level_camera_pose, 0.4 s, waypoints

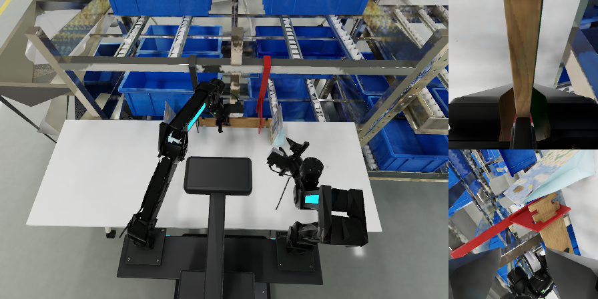R 213 815 446, -22 26 94, -42 85 -33, 47. L 5 921 611, 43 90 0, 3 -1 100, 8. Camera 1004, -1 89 46, 100 1 0
R553704361478526594458585467047 L501730403543590500503499600008

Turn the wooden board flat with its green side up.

R553704361478525594458585467046 L501729403543590500504499600000
